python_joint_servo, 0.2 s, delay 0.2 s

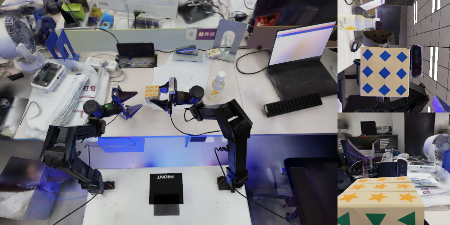R joints 27 114 55 74 -58 15, 345 39 218, 7 99 16, 100 -7 -2, 57. L joints -7 90 31 73 65 -103, 324 108 217, 31 -95 8, 4 10 99, 88. Camera -143 -30 951, 48 1 -88, -3 -100 -2
right.servo_j([0.465, 1.983, 0.968, 1.300, -1.009, 0.258])
right.gripper.move(0.057)
left.servo_j([-0.123, 1.566, 0.540, 1.272, 1.141, -1.806])
left.gripper.move(0.088)

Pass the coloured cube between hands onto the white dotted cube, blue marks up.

right.gripper.move(0.017)
left.servo_j([-0.252, 1.605, 0.621, 1.167, 1.001, -1.721])
